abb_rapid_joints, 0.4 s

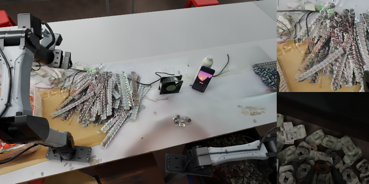R joints -82 158 91 -10 -8 -28, 85 -746 -206, 16 -22 -96, -80 -59 0, 17. L joints 12 77 99 -83 6 11, 280 321 323, 49 0 -87, 0 -100 0, 98. Camera -192 -39 842, 57 3 -82, 8 -100 3
T_ROB_R: MoveAbsJ [-82.3,157.6,91.1,-9.7,-7.7,-27.9], vmax, fine, tool0;
T_ROB_R: g_MoveTo 16.8;
T_ROB_L: MoveAbsJ [12.4,77.4,99.4,-83.1,6.1,10.8], vmax, fine, tool0;
T_ROB_L: g_MoveTo 98.2;

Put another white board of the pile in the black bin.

T_ROB_R: MoveAbsJ [-82.2,159.8,91.0,-6.9,-7.9,-26.8], vmax, fine, tool0;
T_ROB_R: g_MoveTo 31.8;
